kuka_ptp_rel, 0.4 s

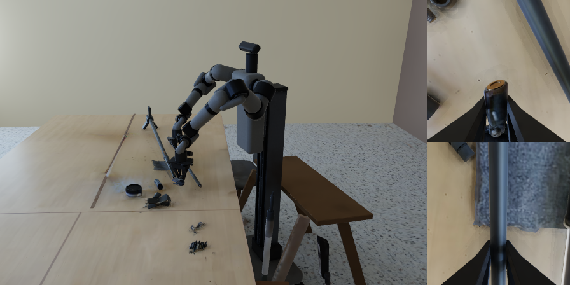R joints -15 76 -44 -134 -8 37 -52, 321 -196 35, -1 22 -97, 100 -3 -1, 15. L joints 51 157 57 -122 33 10 -44, 403 159 54, 0 0 -100, -81 58 0, 20. Camera 822 1764 833, -32 -88 -34, -94 34 0

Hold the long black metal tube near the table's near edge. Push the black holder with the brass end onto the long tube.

R: PTP_REL {A1 4.53, A2 9.93, A3 -7.00, A4 -13.24, A5 6.36, A6 7.61, A7 17.03}
R: GRIP(0.0)
L: PTP_REL {A1 -12.31, A2 -17.72, A3 -20.78, A4 -15.13, A5 -4.92, A6 7.43, A7 3.31}
L: GRIP(0.0)
